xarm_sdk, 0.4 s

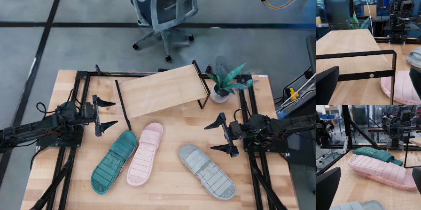R -47 -195 186, -21 98 -5, 98 21 -6, 80. L 60 220 171, 22 -97 -7, -97 -22 -5, 80. Camera -298 13 1031, 42 1 -91, 3 -100 0
right.set_servo_cartesian([-46.9, -195.3, 186.3, -128.3, -85.5, 50.7])
right.set_gripper_position(850)
left.set_servo_cartesian([60.2, 219.9, 170.9, -146.6, -84.9, -110.7])
left.set_gripper_position(850)

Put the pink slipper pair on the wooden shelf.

right.set_servo_cartesian([-37.7, -139.1, 174.2, -142.1, -76.6, 60.5])
